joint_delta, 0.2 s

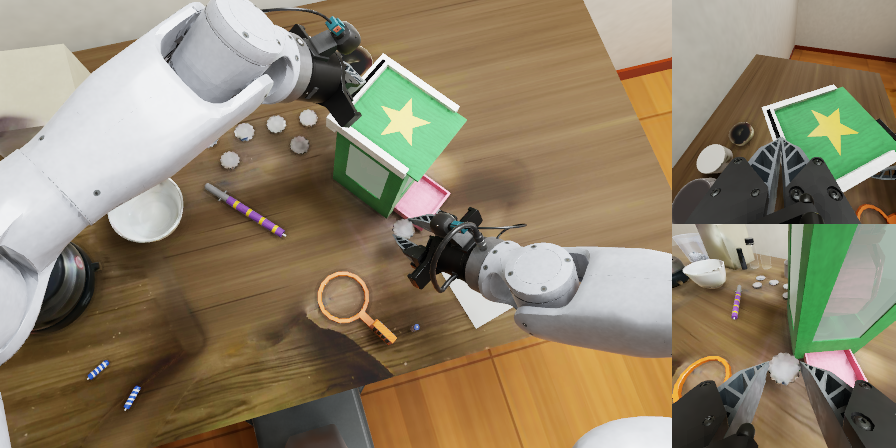R joints -25 -8 -36 -115 65 -10 -14, 320 -229 74, 63 39 -67, 51 -86 -2, 33. L joints 13 -81 -1 -66 -62 38 -23, 496 -191 226, 18 -65 -74, -97 -26 -1, 0. Camera 142 -34 870, 26 -11 -96, -27 -96 4

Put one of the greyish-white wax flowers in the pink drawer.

R521513514570500502598467 L501498503502500503500500
